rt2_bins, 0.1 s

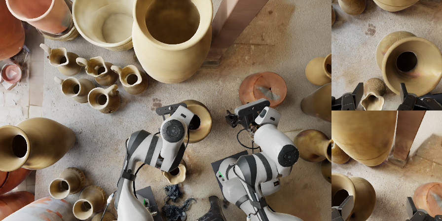R 352 -355 592, 49 0 -87, 0 -100 0, 89. L 364 -82 550, -1 -6 -100, -14 -99 7, 65. Camera 410 -59 1612, 4 0 -100, -35 -94 -1

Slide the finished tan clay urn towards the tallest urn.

0 128 128 128 128 128 128 0 128 128 122 128 128 128 69
